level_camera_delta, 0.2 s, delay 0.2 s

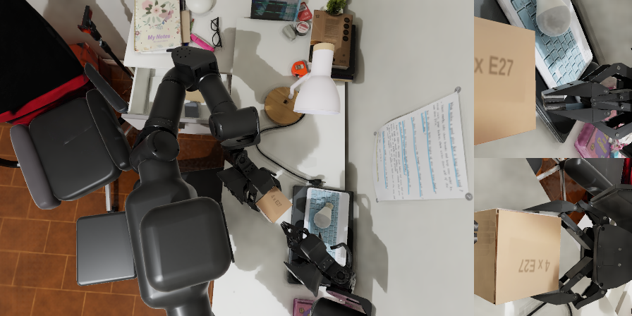R 151 785 -67, -51 64 57, 74 -1 68, 0. L 106 824 14, 53 60 -60, -75 0 -66, 87. Camera 916, 0 98 19, 100 0 0

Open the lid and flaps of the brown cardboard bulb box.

R493503506499500500500 L500500500500500500485
